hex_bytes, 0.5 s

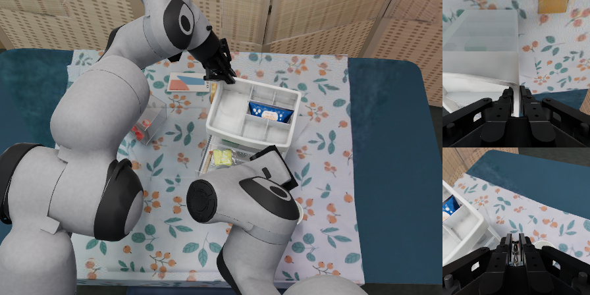R 147 877 339, 53 74 42, 47 15 -87, 10. L 31 891 619, 53 84 -14, 27 0 96, 8. Camera 1142, 1 91 42, 100 -1 0

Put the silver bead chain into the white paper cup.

75FA7AA10936C7C79DFFF800800800800800800FE9
